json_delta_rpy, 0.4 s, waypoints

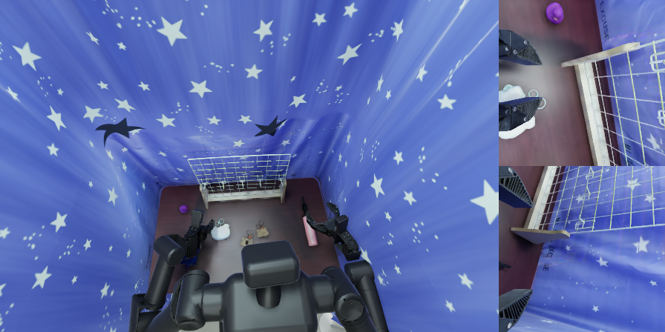R 371 -276 257, 87 35 -34, 37 -93 0, 108. L 357 270 138, 62 -11 -78, -20 -98 -2, 50. Camera 7 35 1316, 49 0 -87, -5 -100 -2

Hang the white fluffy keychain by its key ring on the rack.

{"right": {"position": {"x": -0.5, "y": -1.1, "z": -1.6}, "rotation": {"roll": 0.0, "pitch": 0.2, "yaw": -0.1}}, "left": {"position": {"x": 12.4, "y": -37.6, "z": -49.0}, "rotation": {"roll": 1.2, "pitch": 8.7, "yaw": 1.4}}}
